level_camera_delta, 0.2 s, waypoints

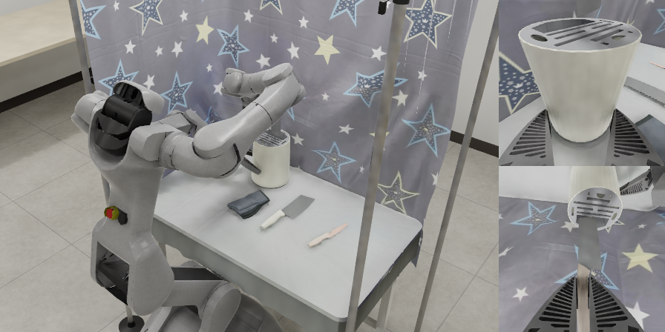R 104 958 1842, 46 53 71, -84 2 54, 19. L 29 1265 1869, 78 62 7, 9 0 -100, 112. Camera 1345, 0 56 83, 100 0 0

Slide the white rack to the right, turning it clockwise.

R499507500500499500495 L500500500500500500499
